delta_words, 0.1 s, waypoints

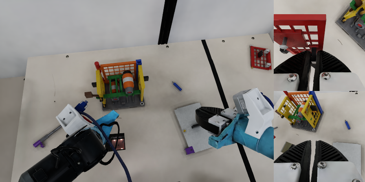R 173 481 156, -57 60 56, 82 33 47, 6. L -118 571 122, -11 94 31, 67 -16 73, 7. Camera 686, 0 91 42, 100 0 0

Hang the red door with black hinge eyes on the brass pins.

R right 0 tipaway 0 close 1 L right 10 up 14 away 16 tipaway 10 cw 11 tipleft 9 close 7
